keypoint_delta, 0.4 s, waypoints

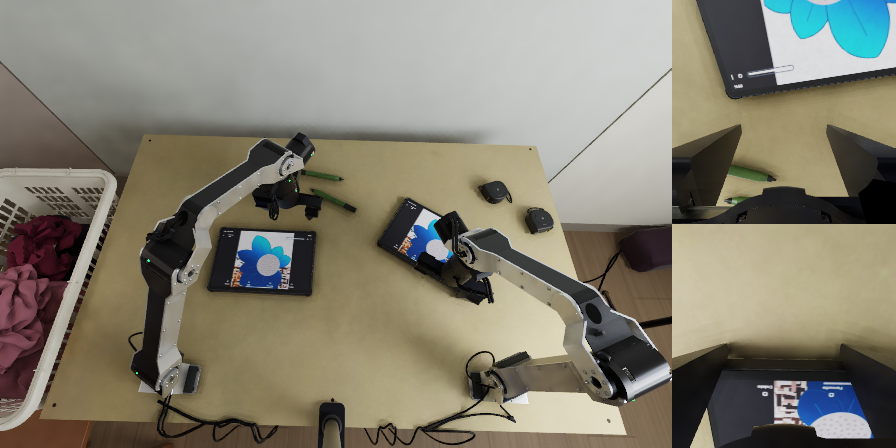R 271 780 218, 0 100 -1, -85 0 53, 88. L -99 738 391, 6 100 3, -98 5 21, 83. Camera 792, 1 90 44, 100 -2 0

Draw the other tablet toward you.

R519482517504499509496499494 L488498561610491564523479489
